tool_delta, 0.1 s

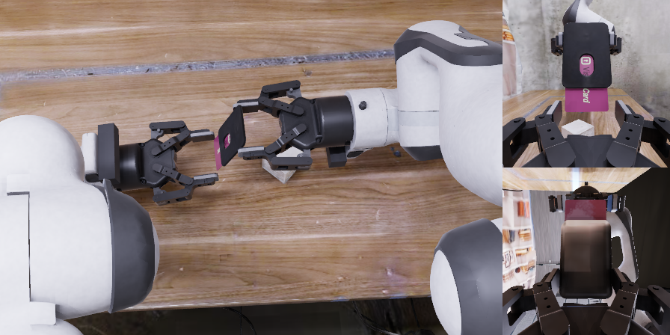R -10 781 365, -99 -2 -11, 11 2 -99, 61. L -69 870 358, 99 -9 10, 10 2 -99, 63. Camera 1006, 0 93 36, 100 0 0

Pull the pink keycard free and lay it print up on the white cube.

R500500500500500500489 L500499506501500500498
